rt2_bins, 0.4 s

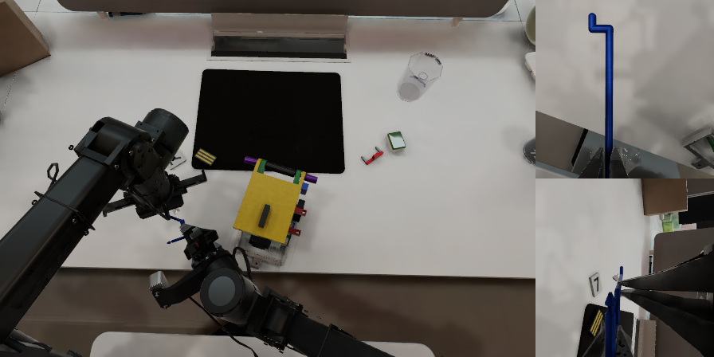R 269 145 145, 68 66 -31, 34 9 93, 7. L 311 191 138, -3 6 -100, 38 -92 -6, 4. Camera 143 -4 756, 35 1 -94, 4 -100 0

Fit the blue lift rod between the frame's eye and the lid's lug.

0 128 128 128 128 128 128 255 129 129 128 129 127 128 211
